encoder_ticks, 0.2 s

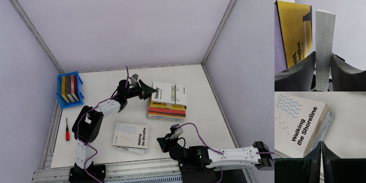R joints 82 34 15 -14 47 55, 130 -104 115, 80 48 -38, 29 -84 -46, 0. L joints -33 119 76 37 40 -83, 385 -104 211, 29 -95 -8, -1 -9 100, 23. Camera -101 14 976, 54 -2 -84, -7 -100 -2
2986,2436,2214,1891,2579,2679,0,1668,3400,2908,2468,2505,1100,23

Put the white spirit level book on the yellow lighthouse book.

2986,2436,2214,1891,2579,2679,0,1662,3419,2868,2523,2494,1099,0
